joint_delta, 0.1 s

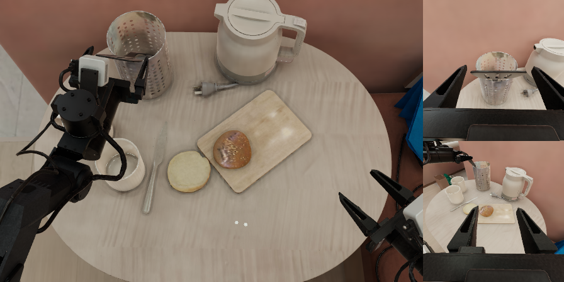R joints 0 59 -31 -17 36 -8, 253 -220 301, 78 60 -20, 61 -79 0, 57. L joints -18 111 -58 -46 7 0, 505 184 248, 97 -18 -15, -19 -98 0, 101. Camera 73 9 1004, 34 0 -94, 1 -100 0

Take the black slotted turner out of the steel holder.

R500500500500500500499 L503505494502497500460
